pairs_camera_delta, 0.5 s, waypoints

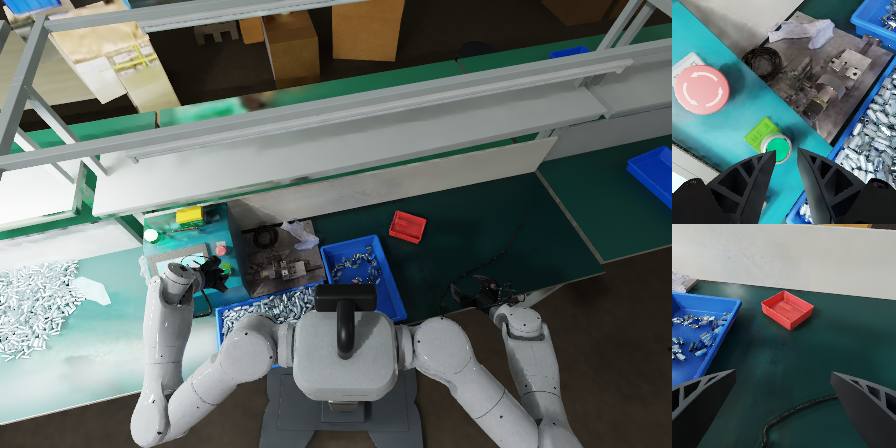R 433 203 1150, -31 -36 88, 93 -33 20, 80. L -381 169 1166, 22 2 98, 80 57 -19, 27. Camera 1314, -1 -52 -85

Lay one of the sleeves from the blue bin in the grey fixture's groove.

L: position x=+2 y=+2 z=-20 rotation rx=+0.0 ry=-0.1 rz=+0.1 grip=+8
